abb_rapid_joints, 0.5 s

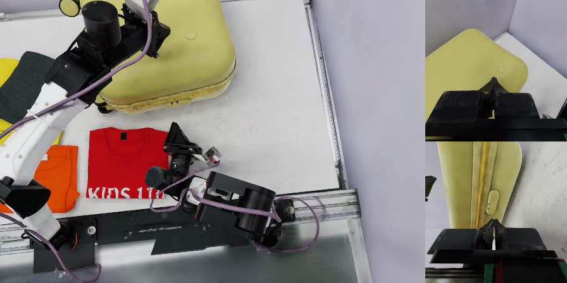R joints 65 105 29 42 79 107, 281 -70 84, 96 -26 -10, -16 -23 -96, 0. L joints -39 119 121 -22 6 -3, 463 -87 302, 67 -66 -34, -68 -73 7, 0. Camera 66 -159 885, 20 -2 -98, -10 -100 0
T_ROB_R: MoveAbsJ [65.2,104.7,29.4,42.2,79.1,106.7], vmax, fine, tool0;
T_ROB_R: g_MoveTo 0.0;
T_ROB_L: MoveAbsJ [-39.0,118.9,121.1,-22.1,5.7,-2.7], vmax, fine, tool0;
T_ROB_L: g_MoveTo 0.0;

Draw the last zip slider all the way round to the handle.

T_ROB_R: MoveAbsJ [70.3,113.0,47.1,42.5,80.3,111.0], vmax, fine, tool0;
T_ROB_L: MoveAbsJ [-39.2,119.5,113.6,-16.9,0.6,-0.1], vmax, fine, tool0;
